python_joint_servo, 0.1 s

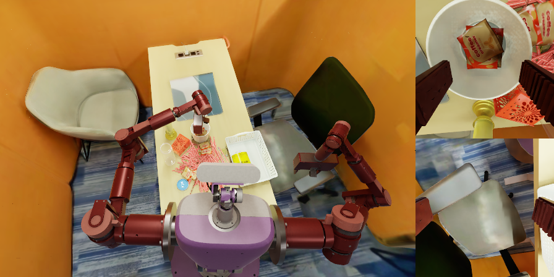R joints 158 -46 55 116 -107 125 -125, 308 -417 165, -2 -2 -100, 3 100 -3, 92. L joints -8 87 -12 -68 -75 96 28, 574 108 120, 5 1 -100, -100 2 -5, 62. Camera -91 45 1225, 47 1 -88, 2 -100 0
right.servo_j([2.755, -0.809, 0.968, 2.023, -1.865, 2.181, -2.180])
right.gripper.move(0.092)
left.servo_j([-0.143, 1.513, -0.201, -1.187, -1.302, 1.677, 0.488])
left.gripper.move(0.062)

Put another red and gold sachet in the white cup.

left.servo_j([-0.164, 1.497, -0.173, -1.287, -1.297, 1.679, 0.797])
left.gripper.move(0.075)
